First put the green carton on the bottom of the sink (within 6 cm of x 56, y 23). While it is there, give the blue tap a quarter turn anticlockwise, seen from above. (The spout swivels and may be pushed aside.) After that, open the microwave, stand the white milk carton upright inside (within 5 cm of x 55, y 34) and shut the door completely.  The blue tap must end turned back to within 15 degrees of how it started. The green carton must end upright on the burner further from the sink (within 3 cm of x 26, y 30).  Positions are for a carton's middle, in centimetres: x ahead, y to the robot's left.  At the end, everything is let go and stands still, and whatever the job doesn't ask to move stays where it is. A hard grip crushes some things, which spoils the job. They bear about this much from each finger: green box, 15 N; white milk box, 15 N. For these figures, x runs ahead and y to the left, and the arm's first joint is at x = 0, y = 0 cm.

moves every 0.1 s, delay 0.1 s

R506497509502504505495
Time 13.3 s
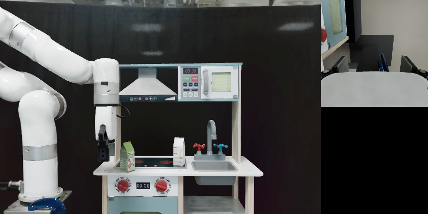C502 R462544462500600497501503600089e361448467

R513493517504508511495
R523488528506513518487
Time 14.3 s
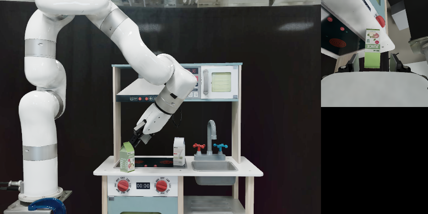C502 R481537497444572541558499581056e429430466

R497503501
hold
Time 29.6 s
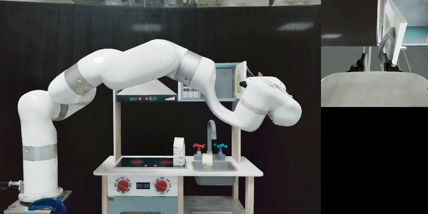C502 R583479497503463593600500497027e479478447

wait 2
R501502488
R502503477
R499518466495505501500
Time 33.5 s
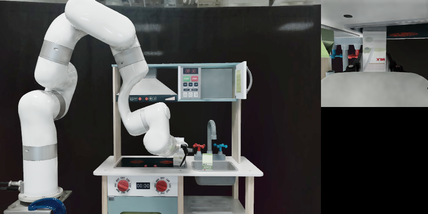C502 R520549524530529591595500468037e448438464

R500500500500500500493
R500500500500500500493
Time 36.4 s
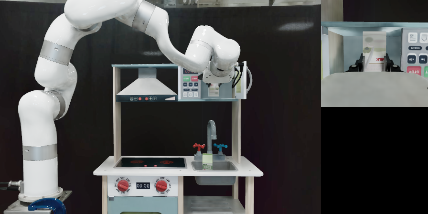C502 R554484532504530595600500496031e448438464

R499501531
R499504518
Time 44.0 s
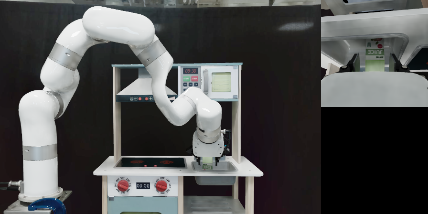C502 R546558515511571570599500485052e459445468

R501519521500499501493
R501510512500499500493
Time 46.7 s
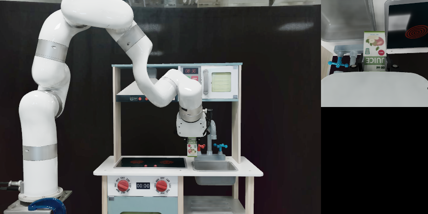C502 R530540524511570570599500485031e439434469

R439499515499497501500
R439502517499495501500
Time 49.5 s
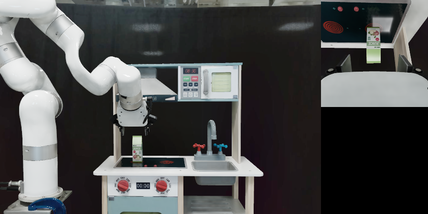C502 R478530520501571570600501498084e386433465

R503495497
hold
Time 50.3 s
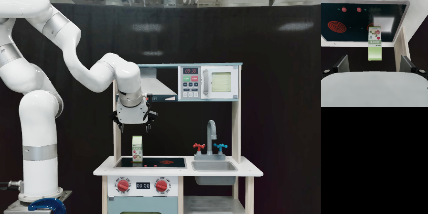C502 R479528518502571570600500497088e383434465

hold
hold
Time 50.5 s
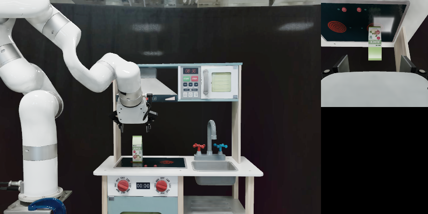C502 R479528518502571570600500497088e383434465

hold
hold
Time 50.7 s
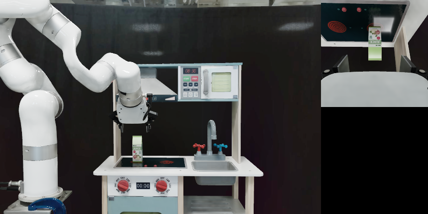C502 R479528518502571570600500497088e383434465

hold
hold
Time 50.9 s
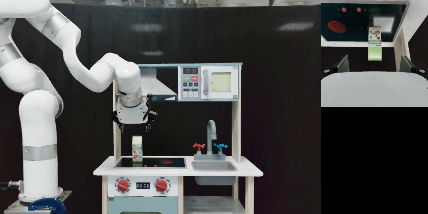C502 R479528518502571570600500497088e383434465

done
